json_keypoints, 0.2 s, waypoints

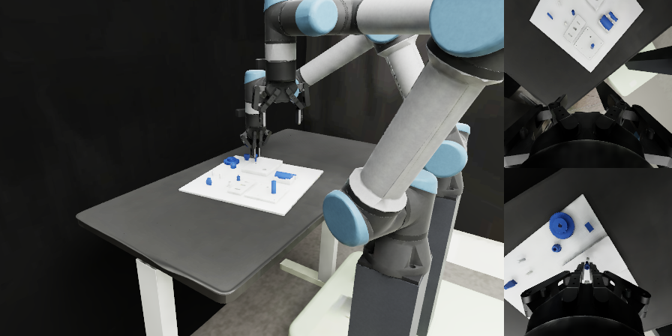R 612 -42 68, -1 0 -100, -45 -89 1, 11. L 326 254 288, -4 1 -100, -67 -74 2, 85. Camera -154 1055 527, 54 -76 -37, -81 -58 0
{"right": {"points": [613.2, -41.6, 187.5, 618.8, -27.9, 67.4, 604.7, -55.9, 67.7]}, "left": {"points": [331.2, 253.2, 407.6, 291.0, 215.0, 288.9, 361.3, 292.9, 286.5]}}

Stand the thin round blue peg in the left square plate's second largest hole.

{"right": {"points": [591.0, -20.2, 207.5, 594.9, -11.4, 87.5, 585.5, -29.4, 87.6]}, "left": {"points": [331.1, 253.2, 407.5, 291.0, 215.1, 288.9, 361.2, 292.9, 286.4]}}
